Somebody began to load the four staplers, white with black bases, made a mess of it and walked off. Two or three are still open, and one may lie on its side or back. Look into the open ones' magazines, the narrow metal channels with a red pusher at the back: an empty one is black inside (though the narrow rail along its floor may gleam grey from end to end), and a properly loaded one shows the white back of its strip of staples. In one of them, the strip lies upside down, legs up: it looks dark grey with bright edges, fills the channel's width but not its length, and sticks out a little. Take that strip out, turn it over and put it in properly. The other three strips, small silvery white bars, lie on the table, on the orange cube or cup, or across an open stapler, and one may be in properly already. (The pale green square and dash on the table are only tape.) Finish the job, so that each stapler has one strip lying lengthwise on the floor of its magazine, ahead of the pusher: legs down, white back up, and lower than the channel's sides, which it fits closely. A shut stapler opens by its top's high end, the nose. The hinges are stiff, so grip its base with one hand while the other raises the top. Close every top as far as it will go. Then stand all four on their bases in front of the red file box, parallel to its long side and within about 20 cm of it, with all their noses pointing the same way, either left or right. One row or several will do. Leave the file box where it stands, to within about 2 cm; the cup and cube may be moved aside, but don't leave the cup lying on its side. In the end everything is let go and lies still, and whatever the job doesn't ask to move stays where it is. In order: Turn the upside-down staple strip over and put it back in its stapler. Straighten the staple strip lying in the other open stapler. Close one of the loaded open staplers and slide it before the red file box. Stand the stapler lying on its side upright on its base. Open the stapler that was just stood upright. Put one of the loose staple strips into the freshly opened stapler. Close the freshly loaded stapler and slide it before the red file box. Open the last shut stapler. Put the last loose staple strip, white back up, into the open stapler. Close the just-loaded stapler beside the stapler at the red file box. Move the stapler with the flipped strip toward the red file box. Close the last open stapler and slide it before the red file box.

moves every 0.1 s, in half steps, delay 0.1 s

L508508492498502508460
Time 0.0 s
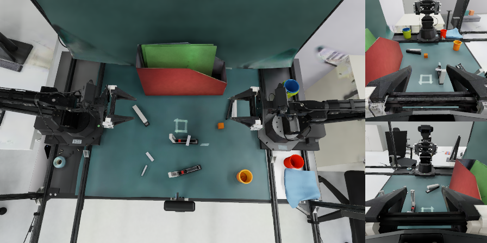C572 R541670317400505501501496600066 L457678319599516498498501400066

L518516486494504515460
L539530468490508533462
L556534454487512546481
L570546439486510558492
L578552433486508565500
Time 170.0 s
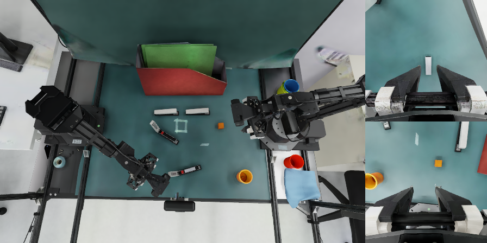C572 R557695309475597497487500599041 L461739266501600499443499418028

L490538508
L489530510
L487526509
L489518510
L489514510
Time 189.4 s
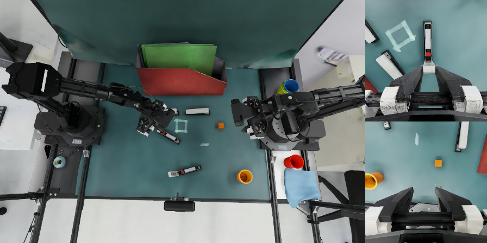C572 R557695309475597497487500599041 L476722314526595483449498414020

L517522481525506541490
L514524483527504542490
L516528483525502539490
L518532484524502539490
L520534484517502525490
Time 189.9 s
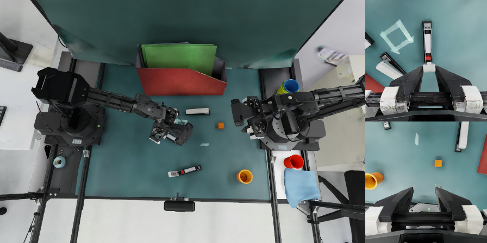C572 R557695309475597497487500599041 L483725309496600501448499415020

L518536484507502512490
L518536486502500500490
L520534486497500495490
L514524491
L512522493498500493490
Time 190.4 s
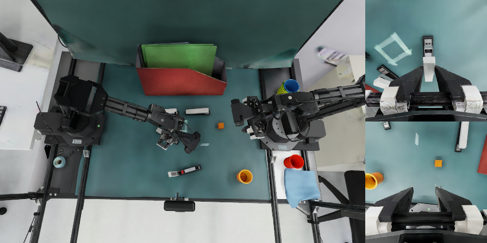C572 R557695309475597497487500599041 L487733306492600503447498415020

L513524491498498491490
L511528490498500491490
L506520493499500494490
L501524494499500496490
L499530494
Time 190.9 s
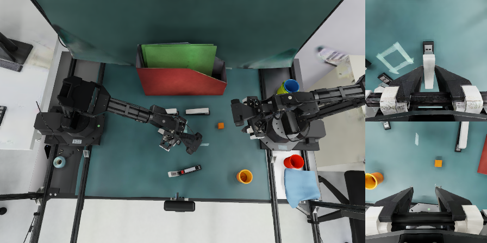C572 R557695309475597497487500599041 L490735306497600501447499415020

L498534493499500498490
L496534493498500500490
L496532493498500500490
L491536494
L493526494
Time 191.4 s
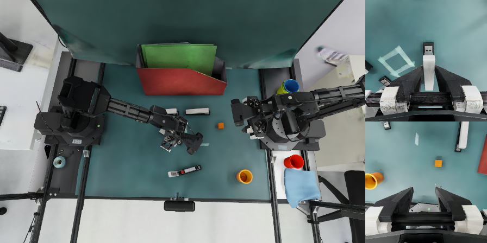C572 R557695309475597497487500599041 L492736305500600500447500415020

L486530497
L486528499
L488520497
L488516497
L486518497
L486514497
L486512497
L486512497
L500500500500500500490
L500500500
L496500499
L496500499
L496498499
L496496499
L496496499
L497496497
L496496499
L497498497
L496496499
L497496497
L496496499
L497498497
L496496499
L496496499
L496496499
L496486499
L496476501
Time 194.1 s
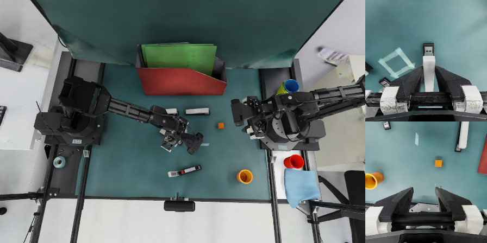C572 R557695309475597497487500599041 L492736305500600500447500415020

L494460517500486500490
L493448535500472498490
L490446566501446494490
L487448587502428492490
L483470588502430492490
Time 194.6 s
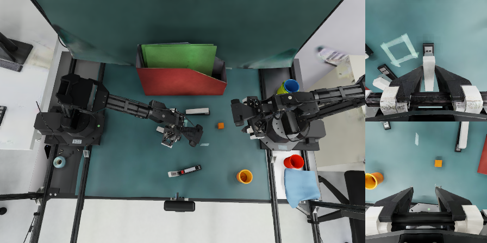C572 R557695309475597497487500599041 L489732313497600500472499404020

L484488576501442494490
L489504545501466494490
L495510521502482492490
L499510506501494494490
L498508501
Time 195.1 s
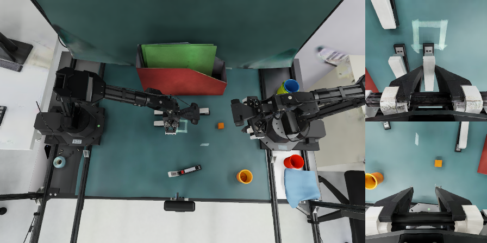C572 R557695309475597497487500599041 L487735323499600499498499400020

L498504501
L498500501
L496498501
L496498501
L498496501
L498496501
L496498501
L496498501
L496498501
L498498501
R492510492497496505500 L498498501502498499523
R485520484495494511500 L496498501502498499523
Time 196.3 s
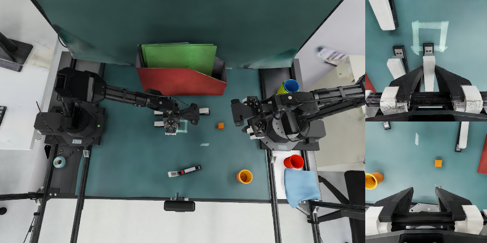C572 R556695308474597496487500599041 L487736323500600500499500400023

R470542464489490522500 L496496501502498499519
R457558450482488531500 L500492500
R446576433481486535500 L500488500
R437586427481488537500 L502482499
R435590420483488535500 L500468498
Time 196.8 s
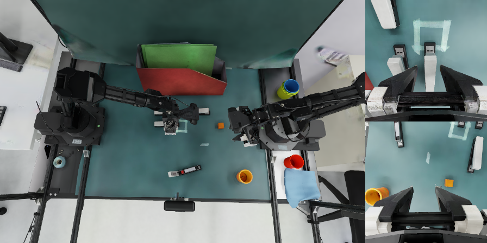C572 R546708298454587483478507597041 L486736324499600501500501400042

R434590422486490532500 L499454498
R436588425492492531500 L483434494
R435588427496494532500 L468422488499502498500
R443582431503492532500 L435414478499506498500
R447572440505496530500 L408418471500508498500
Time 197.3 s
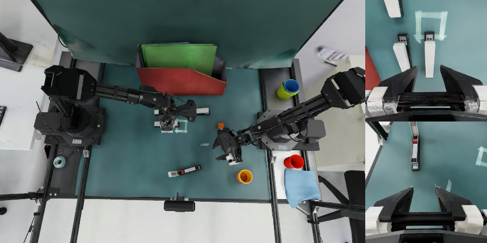C572 R531727281437573474468506594041 L480724323500600500499500400042

R463552458505500524500 L389418467499510494500
R469530468504500519500 L380420467500510492500
R480508483501500513500 L378424468499510485500
R488496491500500508500 L378428468498512481500
R495492497 L386436468497514477500
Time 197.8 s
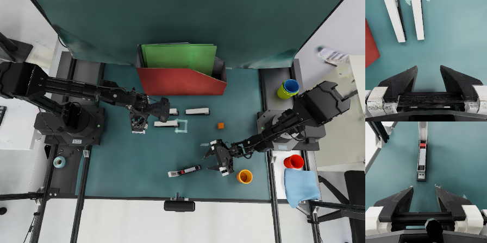C572 R526736275430567476467500595041 L455705317510600500492501400042

R495490495 L396442471496514474500
R497490495 L423460477496512481500
R497490495 L446476485497510487500
R497490495 L473492491499504496500
R499492498 L491502496
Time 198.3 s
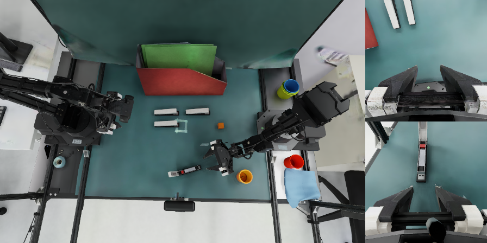C572 R525736275429566476467499594041 L439695313527596496484500401042

R496492499 L499508496
R498494500 L501510496
L501508496
L501508496
L502508499
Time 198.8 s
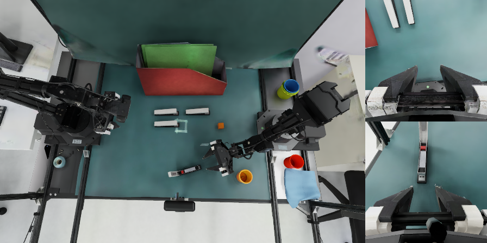C572 R525735275429566476467499594041 L439695312527596496484500401042

L502506499
hold
hold
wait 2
R495506495500502500500
R486510488500504500500
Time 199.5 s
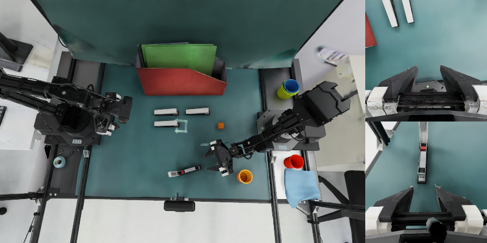C572 R525735274428565476468499595041 L439696312525597496484500401042

R478524482500506498500
R470534478500506498500
R471536483
R472534487
R481526495
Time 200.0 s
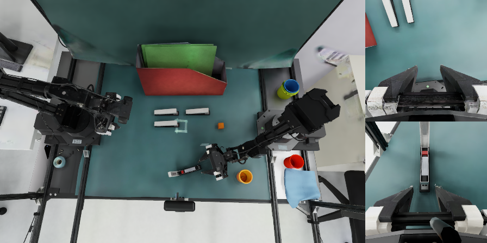C572 R519739271427565478470499595041 L439696312525597496484500401042

R486520497
R492514500
R495512503
R499510506
R498508508
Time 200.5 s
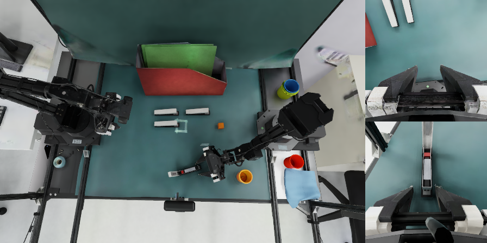C572 R517741269427565477469499595041 L439696312525597496484500401042

R498506508
R499506506
R501508504
R501506502
R500504502
R501504502
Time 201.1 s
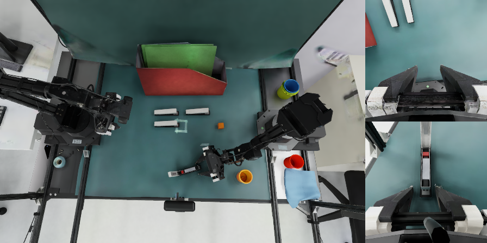C572 R517741270427565478470499595041 L439696312525597496484500401042

R501504502
R503504503
R501502502
R502504500
R502502500
hold
R501502502
hold
R501502502500502498460
R502502500500502500460
R501502502500500500473
R502502500500500500478
R502502500500500500478
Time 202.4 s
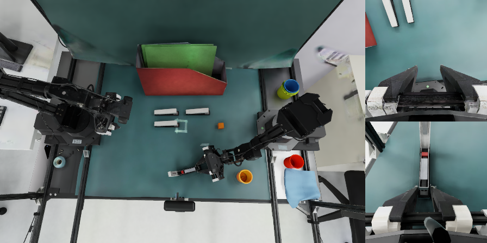C572 R517741270427565478471499596023 L439696312525597496484500401042

R502502500500500498478
R504502501
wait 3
R503492503
R503482503
R505470524500506500490
R506458545500510502490
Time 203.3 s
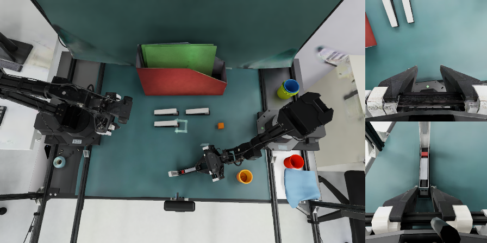C572 R517741271429567479472499596023 L439696312525597496484500401042

R507456582499518504490
R507458609499524506490
R507478607499526504490
R508494595499524504490
R505506557499514506490
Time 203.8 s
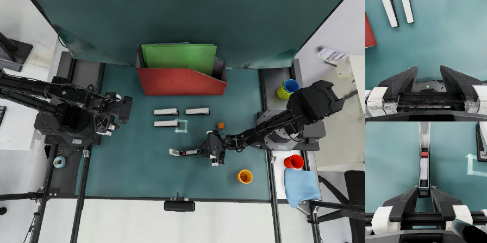C572 R519737290427567491487499599023 L439696312525597496484500401042

R503514530501506506490
R502520509
R504518501
R502510499
R502506499
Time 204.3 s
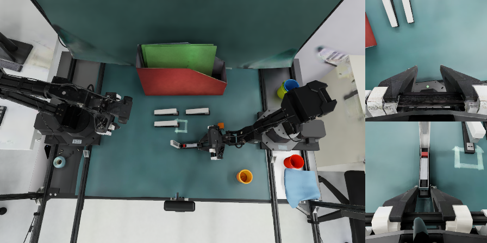C572 R519741296425566495492499600023 L439696312525597496484500401042

hold
hold
hold
hold
hold
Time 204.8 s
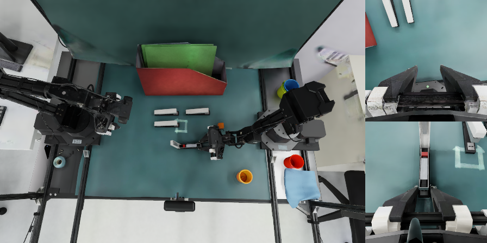C572 R519741296425566495492499600023 L439696312525597496484500401042

hold
hold
hold
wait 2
R500500498498500500520 L513506497502500499500
R502500499500500500520 L525510492505500495500
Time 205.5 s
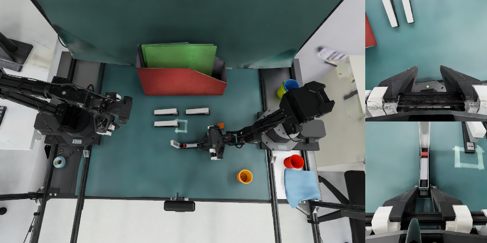C572 R519741296425565495492499600024 L439696312525597496484500401042

R502502499500500500516 L557520479509496488500
L579528470511494482500
R502498499 L606534460510490476500
R504496499 L620538457510488469500
R516486500 L629538453504488466500
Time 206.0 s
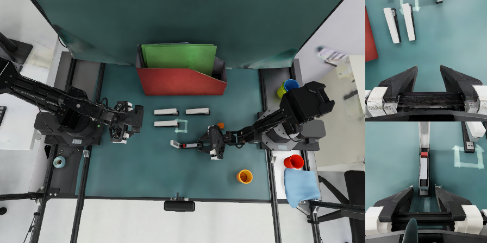C572 R519741296425565495492499600041 L454702307535594504492508401042

R527476500 L629536451498490465500
R539458501497498497500 L618532457492492465500
R546446505493498494500 L606528460489494469500
R555434511486500488500 L579516470491496477500
R559426519483498484500 L557508477492498484500
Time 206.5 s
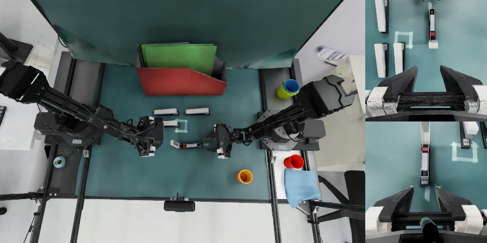C572 R528734297427568492491502600041 L479712297554584506504504400042

R559420527484498480500 L532498487497500489500
R561416529487496476500 L515492496498502493500
R563414528496496472500 L506490499
R559408529503494470500 L504488499
R554404532512492466500 L502490500
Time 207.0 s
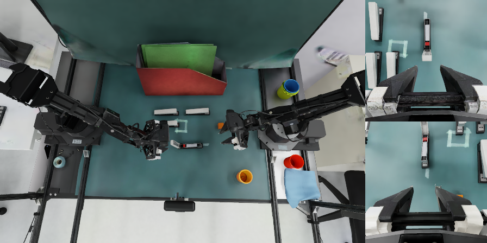C572 R543718301441579483490514599041 L484714295558581503505501400042

R554404532517492463500 L503488503
R551408529520494460500 L501490502
R545414527522496460500 L502490500
R532434520518496467500 L502492500
R520450511514498477500 L501494502
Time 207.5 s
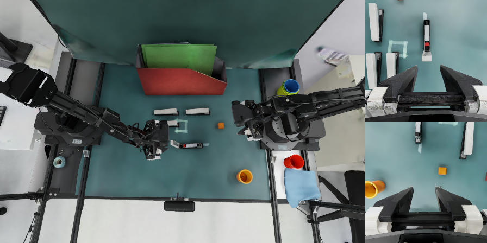C572 R556701308468594493487503599041 L484714295559581503504501400042

R505470505507500487500 L500496500
R494482501501500494500 L500496500
R488488499
R488490497
R488490499
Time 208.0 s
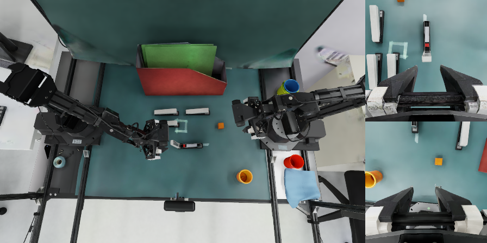C572 R559697309476597497487500599041 L485713295559580503504501400042

R488490499
R490492500
R494496501
hold
hold
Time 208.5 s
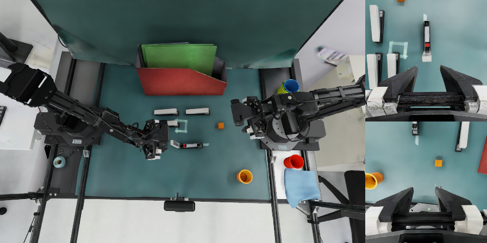C572 R557695309476597496487500599041 L485713295559580503504501400042

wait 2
L506508501
L509516504
L517532506
L520548509
L522548510
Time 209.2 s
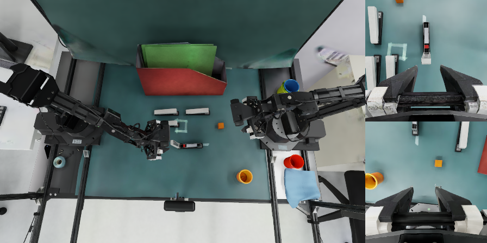C572 R557695309476597496487500599041 L487716295560580502503500400042

L523542508
L517532506
L514524503
L508516502
L503512503
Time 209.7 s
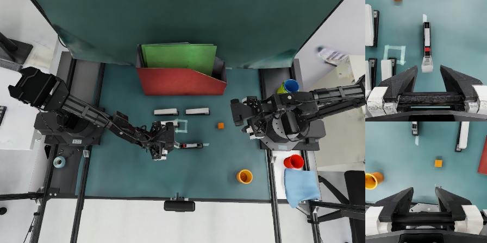C572 R557695309476597496487500599041 L490721295560580502503501400042

L501510506
L501508504
L501508504
L501510504
L501506502
hold
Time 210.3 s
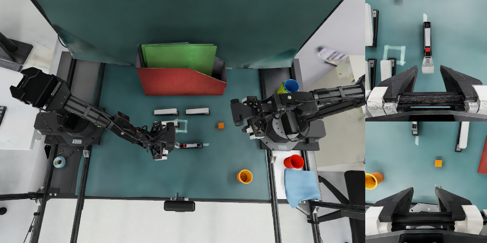C572 R557695309476597496487500599041 L490722296559580503503501400042

hold
hold
L498502501500502500460
L500500502500500500460
L500500502500500500473
L498500500502500500481
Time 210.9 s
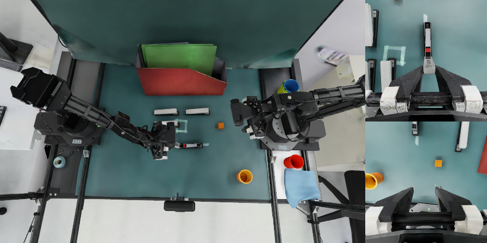C572 R557695309476597496487500599041 L491722296560580502504500400020

L498502500502502500481
L498500500502502500481
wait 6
L498506500
L510506500498500516490
L520506501498500533490
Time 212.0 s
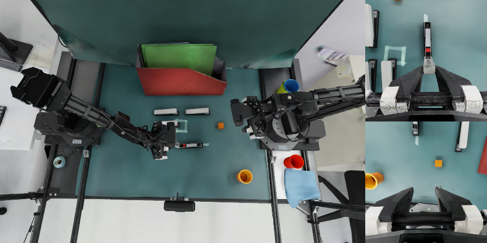C572 R557695309476597496487500599041 L491722296559581503502502400020

L526508502495496544490
L528512505493492548490
L528518505494492548490
L527520507494492548490
L528520505496494550490
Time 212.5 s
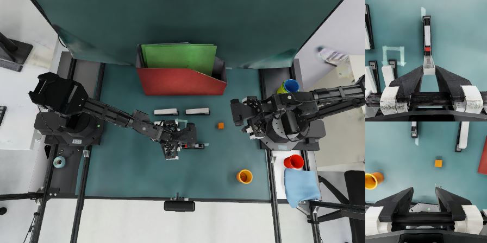C572 R557695309476597496487500599041 L498721296530596502501501400020

L528524505496496550490
L527528507497496547490
L529530507496496540490
L532536506499496522490
L534540504500498508490
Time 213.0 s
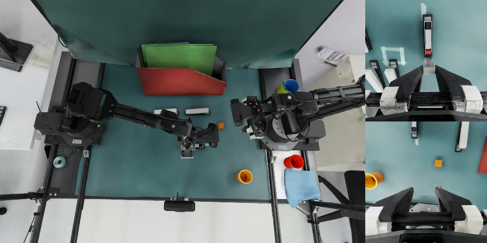C572 R557695309476597496487500599041 L505722296503600500502500400020

L534544504501498494490
L534546502501498488490
L532550504500498484490
L528554503500498482490
L514544501501498488490
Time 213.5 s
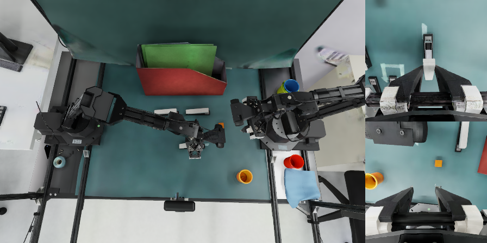C572 R557695309476597496487500599041 L515730297513599500502500400020

L509542504502498490490
L509540504502498490490
L507542504500498490490
L503534505500498492490
L501532502501498494490
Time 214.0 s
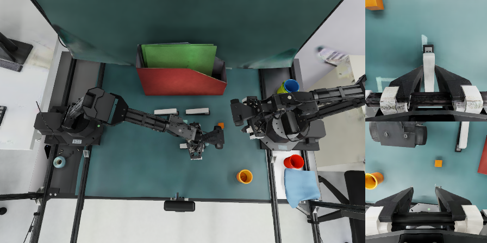C572 R557695309476597496487500599041 L518735297523597500502500400020

L497542503501496496490
L495550503501496496490
L493550502500498498490
L489552503502498500490
L483550504
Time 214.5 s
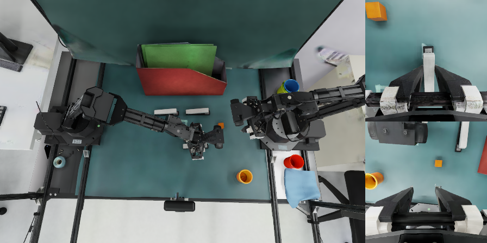C572 R557695309476597496487500599041 L522736297532595500502500400020

L479544503502498507490
L476554505500496508490
L478548505500496508490
L478544505500496508490
L476542505502496511490
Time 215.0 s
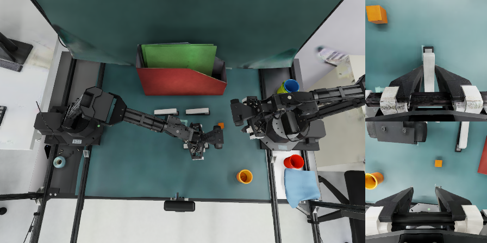C572 R557695309476597496487500599041 L522736297533594500501500400020

L476540505502496511490
L476540505502496511490
L478540505500496510490
L476540505500496510490
L477540503502496511490
L500500500500500500490
L500500500
L496506501
L494504501
L494502501
L494500501
L494500501
L496500501
L494500501
L494500501
L496500501
L494500501
L496500501
L494500501
L496500501
L494500501
L496500501
L496492501
L496484501
L498470518
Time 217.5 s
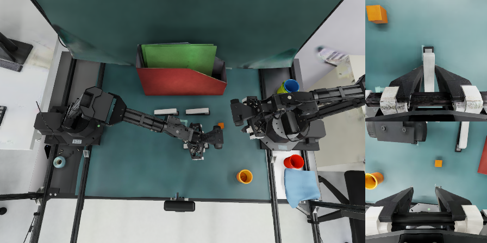C572 R557695309476597496487500599041 L522736297533594501502500400020

L502458533
L510452570500500500490
L519444601
L526450622498496491490
L528456622497496489490
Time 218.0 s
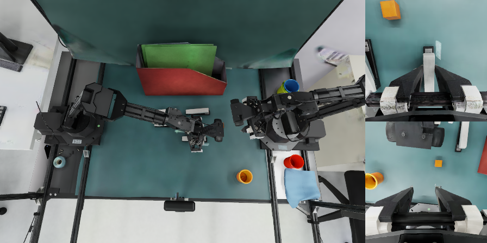C572 R557695309476597496487500599041 L521735311527596501499501400020

L525468592497496489490
L523480565499496487490
L518494529498498489490
L513504507498500491490
L508510502
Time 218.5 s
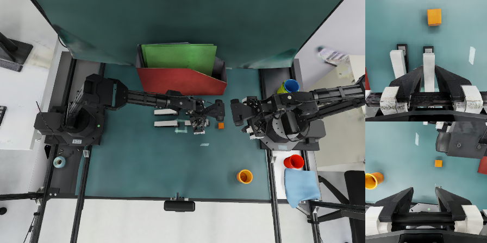C572 R557695309476597496487500599041 L524735324531595500500500400020

L504508501
L502504500
L500502500
hold
hold
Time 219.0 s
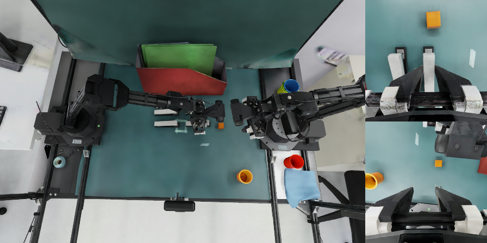C572 R557695309476597496487500599041 L525736324533595500500500400020

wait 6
L498502500500498500523
L498502500500498500523
L498500501500498500519
hold
L498490500
